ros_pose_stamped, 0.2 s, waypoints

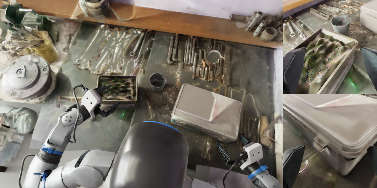R 222 -247 63, 73 62 -30, 65 -76 1, 82. L 230 199 142, 83 -50 -25, -54 -83 -15, 70. Camera -10 17 740, 42 12 -90, 29 -96 0
right_pose: {position: {x: 0.2219, y: -0.2465, z: 0.0633}, orientation: {x: -0.754, y: -0.284, z: -0.557, w: 0.202}}
right_gripper: {position: 0.0818}
left_pose: {position: {x: 0.2305, y: 0.1987, z: 0.1423}, orientation: {x: 0.743, y: -0.266, z: 0.603, w: 0.118}}
left_gripper: {position: 0.0703}

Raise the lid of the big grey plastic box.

right_pose: {position: {x: 0.2311, y: -0.2360, z: 0.0993}, orientation: {x: -0.754, y: -0.257, z: -0.579, w: 0.173}}
left_pose: {position: {x: 0.2674, y: 0.1211, z: 0.1320}, orientation: {x: 0.754, y: -0.335, z: 0.528, w: 0.200}}
left_gripper: {position: 0.0651}
